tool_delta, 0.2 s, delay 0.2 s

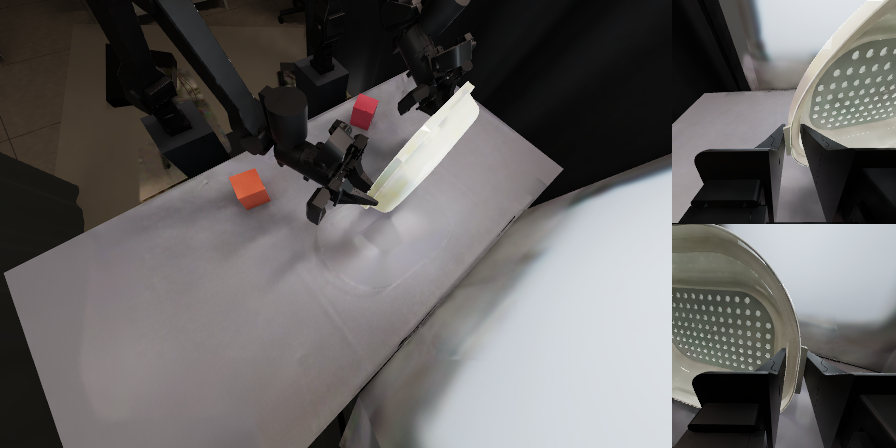R 101 297 161, 88 3 -48, -48 -7 -88, 14. L 296 303 385, 59 41 -70, -78 5 -63, 14. Camera 441, 10 94 33, 99 -11 0

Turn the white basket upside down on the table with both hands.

R485500513499491497497 L494498515503519503486
